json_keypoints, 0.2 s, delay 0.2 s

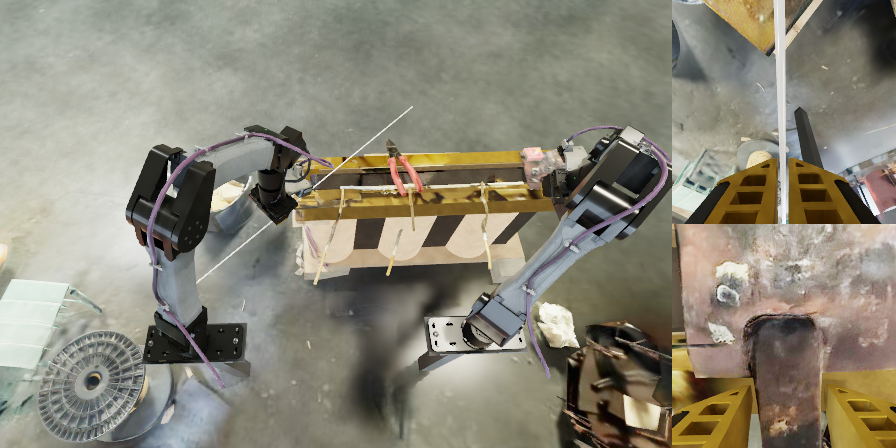R 354 -583 19, 31 -1 -95, -2 -100 0, 41. L 283 137 41, -11 6 -99, -73 -68 4, 3. Camera -153 14 854, 45 -2 -89, -3 -100 1
{"right": {"points": [317.0, -581.9, 133.5, 354.7, -552.1, 19.4, 353.7, -613.5, 19.5]}, "left": {"points": [296.8, 129.7, 159.9, 275.1, 128.9, 41.3, 291.6, 144.2, 40.4]}}

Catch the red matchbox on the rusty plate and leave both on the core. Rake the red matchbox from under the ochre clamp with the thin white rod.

{"right": {"points": [321.0, -585.1, 134.9, 357.9, -575.4, 20.7, 357.7, -595.4, 20.7]}, "left": {"points": [306.9, 113.7, 148.4, 289.8, 116.1, 29.2, 303.9, 130.2, 29.2]}}
